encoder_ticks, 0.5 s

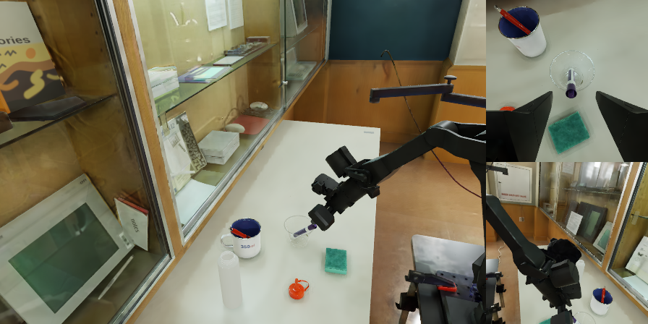R joints -37 108 59 -7 -10 -12, 370 -239 140, 54 -18 -82, -36 -93 -3, 55. Camera 306 507 738, 32 -81 -49, -94 -33 -6
1628,3277,2719,1967,1929,1908,55

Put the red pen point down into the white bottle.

1653,3314,2752,2011,1923,1869,55
